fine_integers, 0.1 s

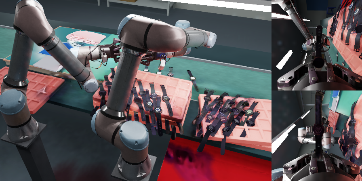R 420 -153 329, -65 76 1, 0 1 -100, 19. L 494 -102 330, 54 -84 0, 0 0 -100, 42. Camera -601 -525 940, 75 27 -61, 34 -94 0
41998,-15261,32853,-14925,-5513,5533,1909,49403,-10164,32960,-5632,18993,-18951,4215

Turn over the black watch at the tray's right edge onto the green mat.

41998,-15261,32853,-14921,-5515,5535,13,49376,-10350,33030,-5623,18984,-18961,206
